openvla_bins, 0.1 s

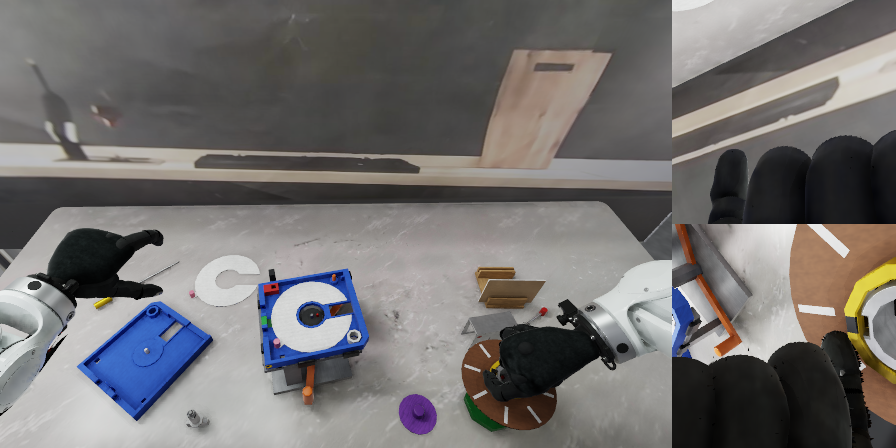R 277 237 596, -3 61 79, 98 -13 14, 55, tips -20 -109 192, 7 -172 195, 2 -129 114, 45 -151 89, 21 -128 75. L -325 75 618, 36 35 87, -16 -89 42, 69, tips -52 114 210, -45 193 197, -16 130 115, -2 131 104, 11 127 97. Camera 711, 1 -72 -70

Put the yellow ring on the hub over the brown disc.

129 128 128 128 138 137 109 128 128 128 128 128 128 128 128 128 128 128 128 128 128 128 128 128 128 128 128 128 185 128 128 128 128 128 128 128 128 128 128 128 128 128 128 128
